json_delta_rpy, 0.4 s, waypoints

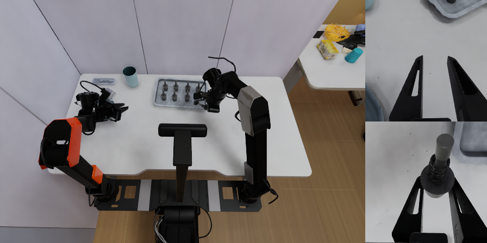R 366 -146 79, 15 15 -98, 99 -1 15, 25. L 347 254 111, 65 -55 -53, -60 -80 10, 26. Camera -163 -8 873, 49 -1 -87, 1 -100 2

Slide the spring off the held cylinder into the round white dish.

{"right": {"position": {"x": 0.2, "y": 41.9, "z": 17.5}, "rotation": {"roll": 14.3, "pitch": -0.8, "yaw": -5.1}, "grip": 0.15}, "left": {"position": {"x": -6.7, "y": -57.1, "z": 20.1}, "rotation": {"roll": -5.3, "pitch": -7.8, "yaw": -7.8}, "grip": 0.29}}
